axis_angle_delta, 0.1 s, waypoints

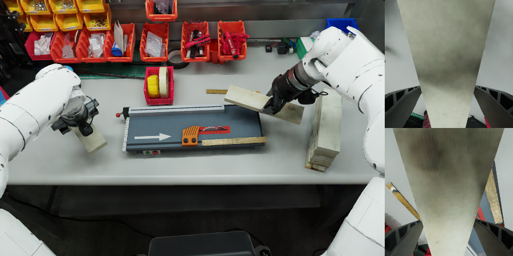R 564 -225 154, 24 39 -89, -89 46 -4, 61. L 566 364 111, 34 23 -91, -58 81 -1, 61. Camera -19 0 874, 57 0 -82, -5 -100 -4

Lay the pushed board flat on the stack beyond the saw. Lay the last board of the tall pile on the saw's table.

right position: -0.9 -3.0 -0.2; rotation: 0.00 0.00 -1.00 9.5; gripper: 2.0
left position: -0.1 -3.5 -0.1; rotation: 0.06 0.07 1.00 8.5; gripper: 2.0
